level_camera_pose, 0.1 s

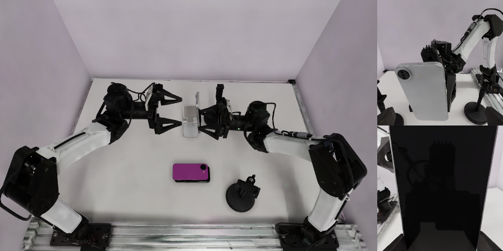R 56 640 443, -100 -2 6, 6 10 99, 71. L -27 563 426, 100 1 0, 0 -3 -100, 94. Camera 888, 1 84 55, 100 -1 0
R514660361400498506506510599071 L493641357600501500500497400094

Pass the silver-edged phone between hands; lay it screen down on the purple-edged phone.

R511652358401487502502502600058
